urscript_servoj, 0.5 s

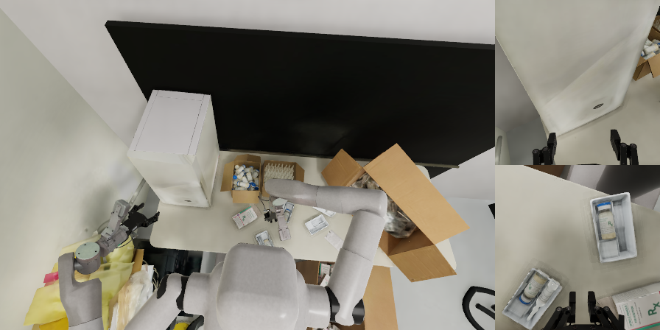R joints 102 21 -122 -100 1 -34 62, 296 -85 102, -20 -7 -98, -28 96 -1, 16. L joints 81 35 -85 -126 -57 29 -50, 261 438 270, 75 -31 -58, -39 -92 -3, 70. Camera 60 40 1164, 44 1 -90, 6 -100 2
servoj([1.7766, 0.3677, -2.1208, -1.7539, 0.0096, -0.5989, 1.0829]) # right
rq_move(198) # right
servoj([1.4207, 0.6022, -1.4821, -2.1932, -0.9885, 0.5048, -0.8653]) # left
rq_move(0) # left

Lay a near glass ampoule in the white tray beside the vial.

servoj([1.7953, 0.3266, -2.0908, -1.3348, 0.0665, -0.7101, 1.0997]) # right
rq_move(218) # right
